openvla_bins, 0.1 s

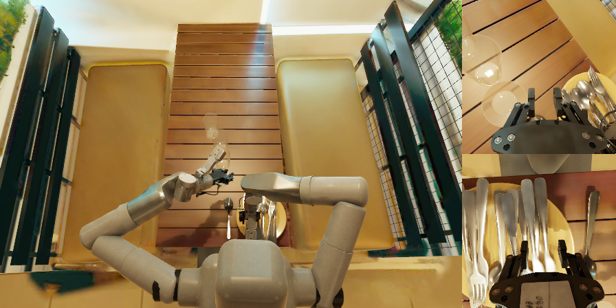R 77 290 1118, -1 63 77, -100 -2 0, 39. L -12 80 1068, 56 -14 82, 77 44 -45, 24. Camera 1231, 1 -39 -92

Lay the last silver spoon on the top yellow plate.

118 133 128 128 128 128 141 122 118 130 137 129 132 88
